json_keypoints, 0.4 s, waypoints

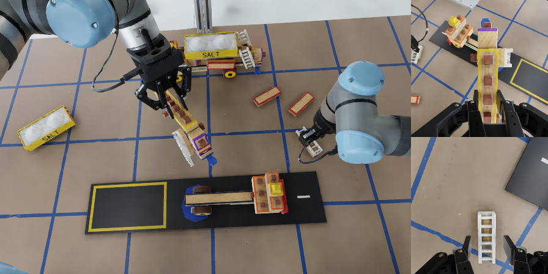R 501 -322 49, 0 0 -100, -46 89 0, 54. L 510 63 258, -40 -25 -88, -51 86 -1, 32. Camera 197 -27 807, 40 4 -92, -3 -100 -6
{"right": {"points": [501.0, -322.2, 169.5, 518.0, -354.7, 49.4, 484.4, -289.0, 49.6]}, "left": {"points": [558.0, 92.6, 363.3, 496.4, 84.7, 257.4, 522.9, 40.3, 257.9]}}

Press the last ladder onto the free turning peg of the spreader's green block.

{"right": {"points": [499.2, -321.3, 137.3, 516.1, -355.0, 17.5, 483.0, -289.0, 17.1]}, "left": {"points": [557.8, 92.7, 363.4, 504.3, 71.4, 257.6, 514.7, 54.0, 257.8]}}
